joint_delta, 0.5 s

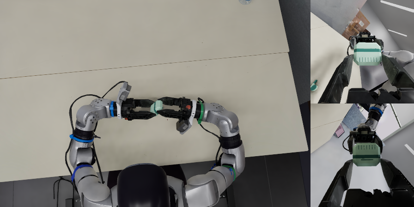R joints -26 -45 -6 -9 -95 -58 -42, 270 -63 205, 23 97 9, -73 11 67, 52. L joints -50 28 -13 6 -70 64 -51, 264 -37 194, -13 -99 6, -72 14 68, 53. Camera 91 -23 1089, 21 -3 -98, -11 -99 0

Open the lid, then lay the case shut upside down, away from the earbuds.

R635638462416481625545477 L656424554405476410579477
